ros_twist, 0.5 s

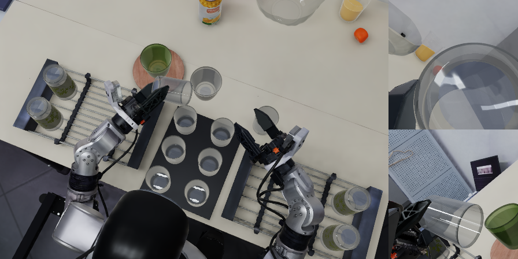R 327 -74 237, 50 84 21, 76 -32 -57, 77. L 342 136 201, 89 -42 16, -39 -54 74, 53. Camera 41 -69 1020, 27 11 -95, 38 -93 0

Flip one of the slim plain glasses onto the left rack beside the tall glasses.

right_twist: {linear: {x: 0.038, y: -0.031, z: -0.054}, angular: {x: -0.50, y: 0.00, z: 0.02}}
right_gripper: {position: 0.077}
left_twist: {linear: {x: 0.002, y: 0.128, z: -0.069}, angular: {x: 0.34, y: 0.42, z: 0.44}}
left_gripper: {position: 0.013}
